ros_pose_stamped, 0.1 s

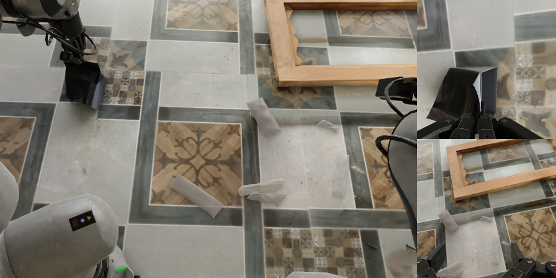R 351 -295 403, 50 -1 -87, -2 -100 0, 88. L 510 431 96, -16 -1 -99, 98 8 -16, 4. Camera 3 -2 862, 41 5 -91, 18 -98 3
right_pose: {position: {x: 0.3512, y: -0.2955, z: 0.4034}, orientation: {x: 0.966, y: -0.009, z: 0.258, w: 0.003}}
right_gripper: {position: 0.0885}
left_pose: {position: {x: 0.5097, y: 0.4314, z: 0.0956}, orientation: {x: -0.676, y: -0.732, z: 0.058, w: 0.052}}
left_gripper: {position: 0.0042}

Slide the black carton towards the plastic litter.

right_gripper: {position: 0.0892}
left_pose: {position: {x: 0.5067, y: 0.4220, z: 0.0983}, orientation: {x: -0.694, y: -0.716, z: 0.056, w: 0.053}}
left_gripper: {position: 0.0000}
